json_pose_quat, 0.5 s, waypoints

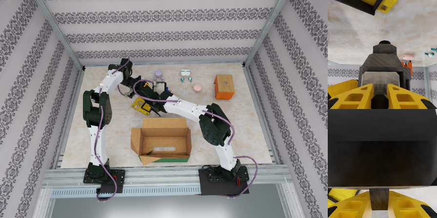R 386 27 126, 68 -5 -73, -5 -100 2, 15. L 431 87 129, -5 -75 -65, 100 -4 -3, 13. Camera -151 2 956, 49 0 -87, -2 -100 -1
{"right": {"position": [0.386, 0.027, 0.126], "rotation": [0.018, 0.929, -0.019, 0.369], "gripper": 0.015}, "left": {"position": [0.431, 0.087, 0.129], "rotation": [0.278, 0.651, 0.635, -0.309], "gripper": 0.013}}

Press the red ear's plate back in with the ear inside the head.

{"right": {"position": [0.387, 0.030, 0.128], "rotation": [0.014, 0.928, -0.020, 0.373], "gripper": 0.000}, "left": {"position": [0.437, 0.084, 0.128], "rotation": [0.286, 0.652, 0.632, -0.307], "gripper": 0.000}}
